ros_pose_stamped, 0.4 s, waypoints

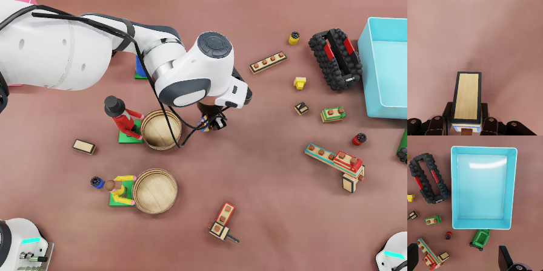R 548 -546 481, -9 -2 -100, -3 -100 2, 88. L 372 16 52, -2 4 -100, -86 -52 0, 32. Camera -4 -1 896, 36 3 -93, 3 -100 -2
right_pose: {position: {x: 0.5477, y: -0.5462, z: 0.4810}, orientation: {x: 0.999, y: -0.014, z: -0.044, w: 0.011}}
right_gripper: {position: 0.0876}
left_pose: {position: {x: 0.3719, y: 0.0155, z: 0.0520}, orientation: {x: -0.871, y: 0.491, z: 0.020, w: 0.012}}
left_gripper: {position: 0.0319}

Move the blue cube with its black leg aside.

left_pose: {position: {x: 0.3782, y: 0.0056, z: 0.0375}, orientation: {x: -0.872, y: 0.489, z: 0.012, w: 0.004}}
left_gripper: {position: 0.0003}
